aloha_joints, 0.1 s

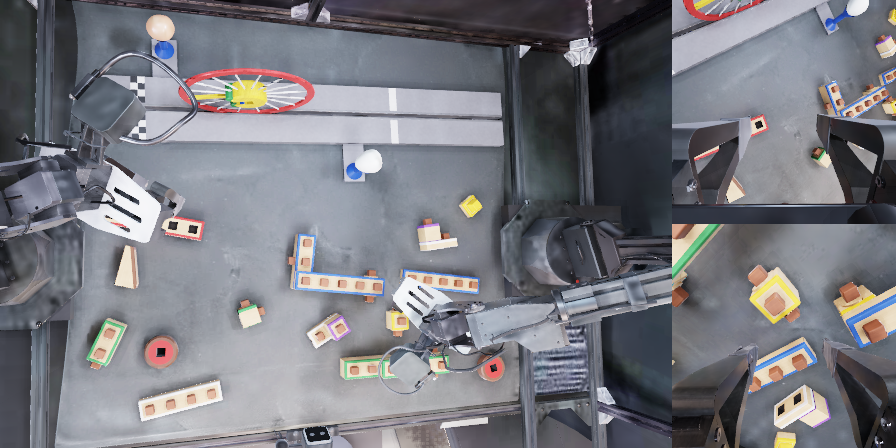R joints 17 2 31 -1 56 -34, -92 -164 68, 0 -1 -100, 62 78 -1, 50. L joints 20 -48 44 0 58 -45, 77 243 247, 19 -55 -81, -48 -78 42, 49. Camera -4 197 870, 7 -27 -96, -2 -96 27
[0.347, -0.838, 0.767, -0.004, 1.010, -0.783, 0.77, 0.295, 0.042, 0.536, -0.020, 0.978, -0.585, 0.78]

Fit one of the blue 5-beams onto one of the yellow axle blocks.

[0.347, -0.838, 0.767, -0.004, 1.010, -0.783, 0.78, 0.242, 0.005, 0.576, -0.018, 0.975, -0.301, 0.79]
